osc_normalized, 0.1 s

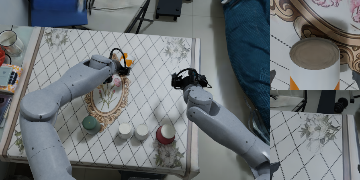R 514 -140 183, 76 4 -65, 5 -100 0, 81. L 592 147 58, 46 -31 -83, 35 93 -15, 82. Camera 92 44 1095, 34 3 -94, 8 -100 0

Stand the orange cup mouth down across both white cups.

[0.000, 0.000, 0.000, 0.000, 0.000, 0.000, -1.00, 0.001, -0.006, -0.006, 0.000, 0.000, 0.000, -1.00]
